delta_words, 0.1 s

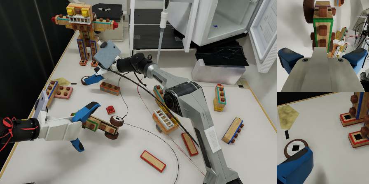R -193 639 658, -81 51 30, 38 5 93, 75. L -132 586 351, 63 61 49, 33 -78 54, 29. Camera 705, 4 75 66, 100 -5 0

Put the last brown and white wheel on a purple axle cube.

R left 7 down 3 away 9 tipaway 3 cw 1 tipright 1 open 1 L right 0 close 29
